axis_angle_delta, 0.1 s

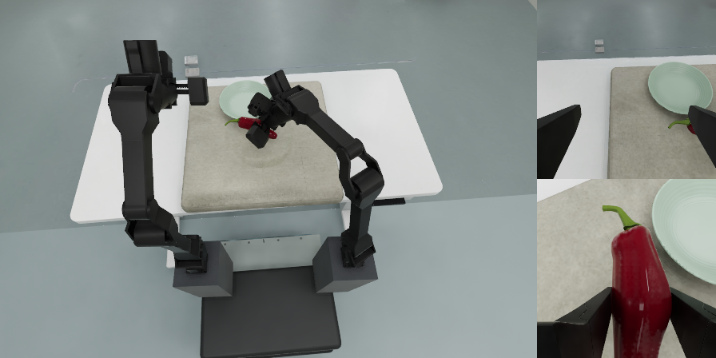R 390 44 75, 31 55 -77, 87 -49 -1, 39. L 355 241 280, 78 -1 -62, -2 -100 -1, 86. Camera -182 23 798, 46 -1 -89, -4 -100 0

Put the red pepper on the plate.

right position: 3.8 1.1 0.5; rotation: 0.31 -0.42 -0.85 5.4; gripper: 3.4
left position: 0.0 0.0 0.0
